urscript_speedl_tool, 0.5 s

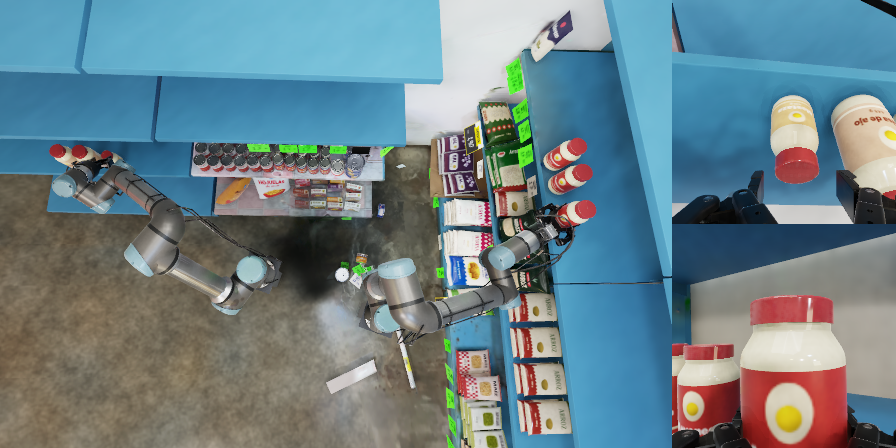R 855 1149 279, 86 1 50, 50 0 -86, 70. L -957 1527 597, -8 75 65, -99 -1 -11, 62. Camera 1656, 5 98 20, 100 -5 0

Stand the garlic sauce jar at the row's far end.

speedl(in_tool([0.018, -0.001, -0.029, 0.00, 0.00, 0.00]), a=5) # right
rq_move(168) # right
speedl(in_tool([0.009, 0.004, -0.031, 0.00, 0.00, 0.00]), a=5) # left
rq_move(1) # left
